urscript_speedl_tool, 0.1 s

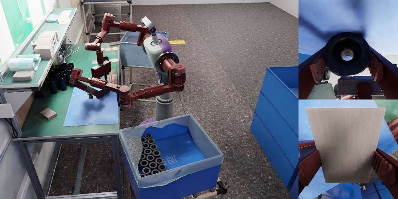R -355 1034 1732, 0 100 0, 58 0 82, 61. L -378 1089 1653, 41 72 57, -81 -1 59, 50. Base. Camera 1119, 0 56 83, 100 0 0

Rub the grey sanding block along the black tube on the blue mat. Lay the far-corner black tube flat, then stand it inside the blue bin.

speedl(in_tool([0.231, -0.146, 0.015, 0.02, -0.01, 0.02]), a=5) # right
rq_move(129) # right
speedl(in_tool([0.006, -0.001, -0.010, 0.00, 0.05, 0.01]), a=5) # left
rq_move(161) # left
set_base([0.000, 0.000, 0.00])
